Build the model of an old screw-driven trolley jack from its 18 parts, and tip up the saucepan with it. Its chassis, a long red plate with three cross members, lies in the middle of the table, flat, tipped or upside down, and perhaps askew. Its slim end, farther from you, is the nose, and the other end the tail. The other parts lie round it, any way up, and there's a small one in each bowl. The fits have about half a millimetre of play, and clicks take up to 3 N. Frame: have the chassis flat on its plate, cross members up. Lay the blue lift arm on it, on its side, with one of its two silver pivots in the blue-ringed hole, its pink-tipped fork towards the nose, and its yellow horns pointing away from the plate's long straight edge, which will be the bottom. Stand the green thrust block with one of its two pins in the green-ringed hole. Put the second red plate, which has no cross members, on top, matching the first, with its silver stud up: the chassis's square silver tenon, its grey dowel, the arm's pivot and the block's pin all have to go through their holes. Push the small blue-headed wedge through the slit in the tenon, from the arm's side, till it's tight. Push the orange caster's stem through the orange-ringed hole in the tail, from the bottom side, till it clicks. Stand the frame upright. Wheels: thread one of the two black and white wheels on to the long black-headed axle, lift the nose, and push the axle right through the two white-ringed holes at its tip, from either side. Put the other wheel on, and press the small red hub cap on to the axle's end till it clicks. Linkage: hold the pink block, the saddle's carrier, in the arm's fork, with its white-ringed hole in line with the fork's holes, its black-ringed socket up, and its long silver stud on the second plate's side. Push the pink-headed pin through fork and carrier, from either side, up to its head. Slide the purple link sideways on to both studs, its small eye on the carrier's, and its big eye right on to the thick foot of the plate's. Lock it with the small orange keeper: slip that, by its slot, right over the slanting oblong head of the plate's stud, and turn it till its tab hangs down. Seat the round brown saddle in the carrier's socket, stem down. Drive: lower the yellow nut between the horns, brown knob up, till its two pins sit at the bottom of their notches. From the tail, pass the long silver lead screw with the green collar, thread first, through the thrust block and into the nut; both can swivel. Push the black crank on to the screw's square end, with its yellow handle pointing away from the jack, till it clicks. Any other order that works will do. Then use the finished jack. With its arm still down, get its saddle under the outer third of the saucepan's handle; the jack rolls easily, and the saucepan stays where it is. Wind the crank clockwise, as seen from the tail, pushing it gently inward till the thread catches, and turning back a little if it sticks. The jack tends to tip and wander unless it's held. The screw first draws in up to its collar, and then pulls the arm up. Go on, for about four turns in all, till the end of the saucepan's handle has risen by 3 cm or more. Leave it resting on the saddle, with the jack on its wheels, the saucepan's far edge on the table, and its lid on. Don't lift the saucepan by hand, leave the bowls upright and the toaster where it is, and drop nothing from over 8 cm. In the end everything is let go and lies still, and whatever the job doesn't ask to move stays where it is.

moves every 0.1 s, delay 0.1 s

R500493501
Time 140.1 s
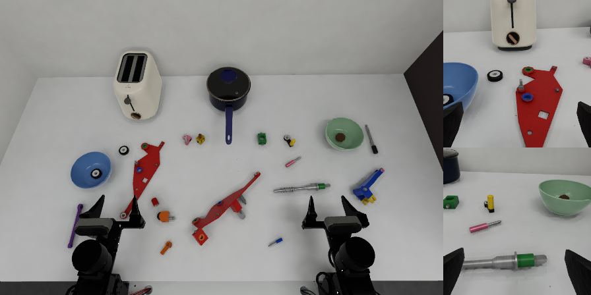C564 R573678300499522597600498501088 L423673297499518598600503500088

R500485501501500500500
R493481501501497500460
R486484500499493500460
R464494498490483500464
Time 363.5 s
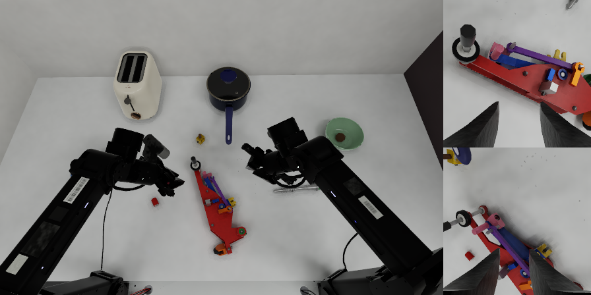C564 R522664311455587521583549474025 L473662303553584505559467426031

R570496479529466472500 L530509478495524539500
R571495478523471472500 L524513481499524539500
R571495479519476472500 L519516484502524538500
R561495482513484477500 L509522488503519531500
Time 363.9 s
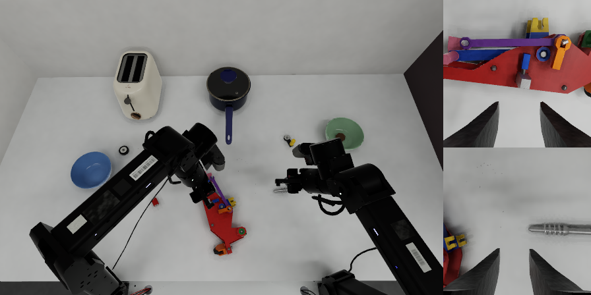C564 R550663303475591534596520517025 L487666297508599493541490409031

R551495484509491482500 L501527493504514524500
R533495490505496489500 L495523499503506514500
R522495493504498493500 L495517501502502507500
R510496498503499497500 L496510502
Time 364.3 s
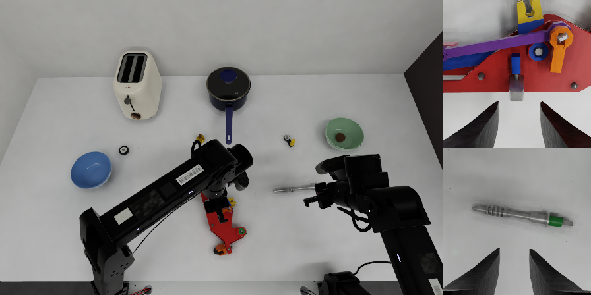C564 R565663298488592539597502525025 L488674294488599496530500405031

R504496500503499498500 L497504501
R500496501 L498502501
R500496501 L497502500
R500496501 L497502500
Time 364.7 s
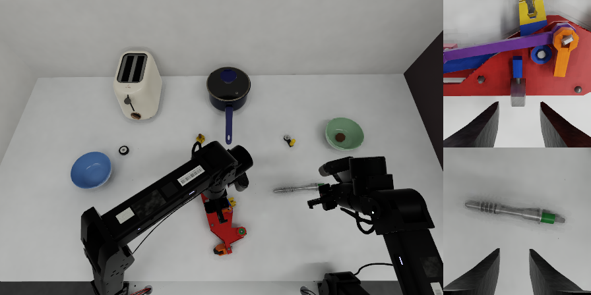C564 R566663298490592539597500525025 L489675295488599497530500405031

R500496501 L497502500
R500497501 L497502500
R500498502 L498501499
R500498501
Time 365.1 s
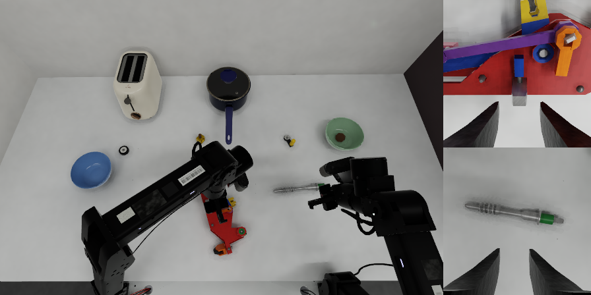C564 R566662298490591540597500525025 L488675295487599497530501405031

hold
hold
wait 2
L499505500
L498510500
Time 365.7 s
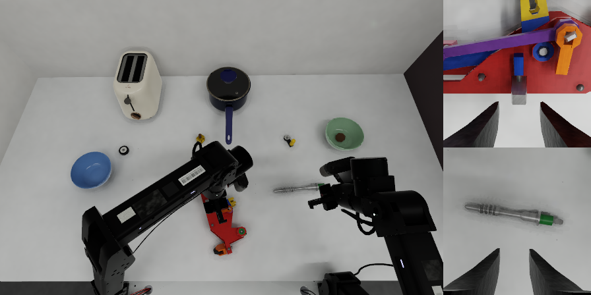C564 R566662298490591541597500525025 L488675295486599496530501405031

L499513501
L500510502
L500507502
L500506502
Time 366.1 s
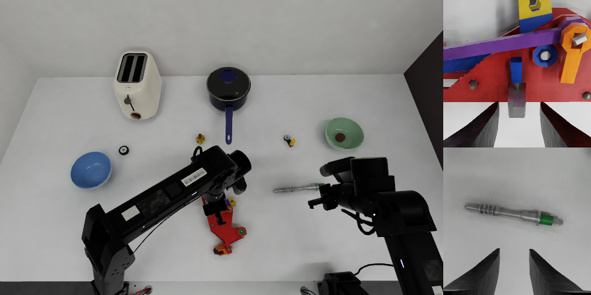C564 R566662298490591541597500525025 L487680294485599495530500405031

L500504502
L501504502
L501504502
L501503502
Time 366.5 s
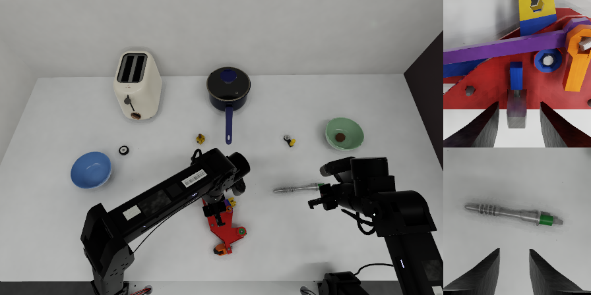C564 R566661298490591541597500525025 L486683294485599496530500405031

L500501502
L500500502500501498469
L501498502500501498469
L501498502501500498484
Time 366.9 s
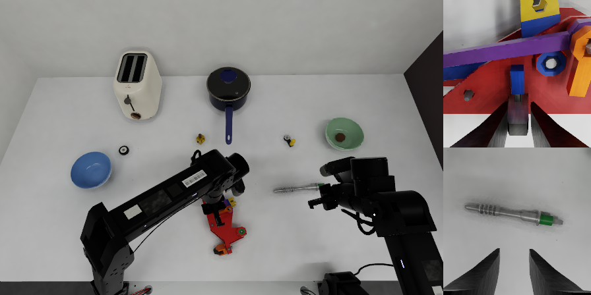C564 R566661298490591541597500525025 L486684294485599496530500405014

L501498501501500498487
L501498501501500498487
L501498501501500499487
L501498501
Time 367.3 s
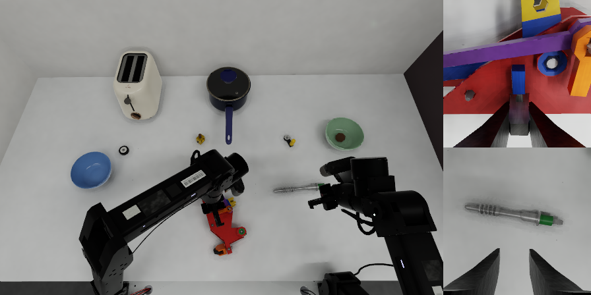C564 R566661298490591541597500525025 L486684294486599496530500405014

L501498501
L501498501
L501498501
L501498500
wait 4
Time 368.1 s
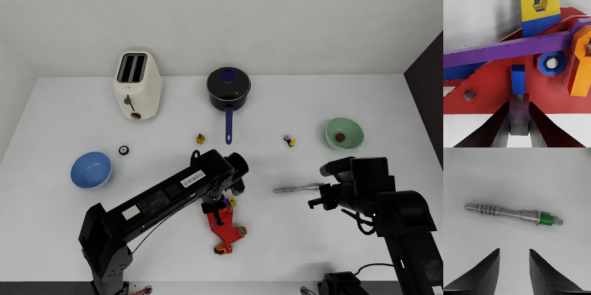C564 R566661298490591541597500525025 L486684294486599496530501405014

R493504502500497502500 L500495500
R486508504501493504500 L500490500
R468518510504482513500 L499483499
R454524514507474520500 L499478499
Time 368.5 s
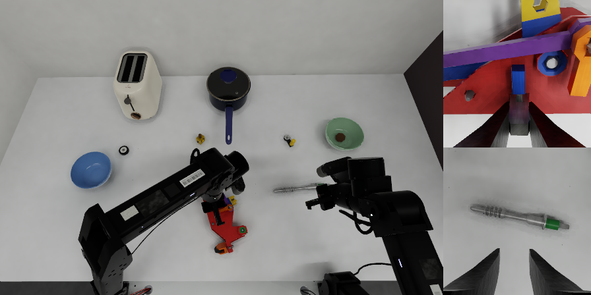C564 R563664299484590541595503531025 L487682295487599497530501405014

R446525516512467525500 L499475498499499498490
R447522516517466527500 L498475498498498495490
R453518515517469524500 L501480497497496485490
R458513513515472520500 L504485499498494477490
